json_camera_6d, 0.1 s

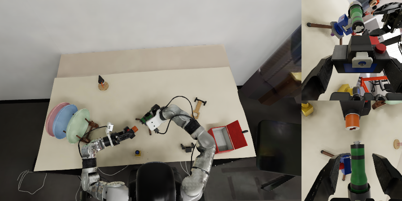R -14 102 927, -66 28 70, -52 -84 -16, 51. L -112 168 936, 90 -27 34, 34 -5 -94, 72. Camera 1023, 1 -43 -90
{"right": {"position": [-0.014, 0.102, 0.927], "rotation": [-0.539, 0.471, -0.698, -0.523, -0.837, -0.161], "gripper": 0.051}, "left": {"position": [-0.112, 0.168, 0.936], "rotation": [-0.267, -0.962, -0.049, 0.339, -0.046, -0.940], "gripper": 0.072}}

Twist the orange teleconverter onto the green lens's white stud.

{"right": {"position": [-0.011, 0.097, 0.932], "rotation": [-0.574, 0.543, -0.613, -0.552, -0.810, -0.201], "gripper": 0.052}, "left": {"position": [-0.114, 0.165, 0.933], "rotation": [-0.274, -0.960, -0.059, 0.340, -0.039, -0.940], "gripper": 0.031}}
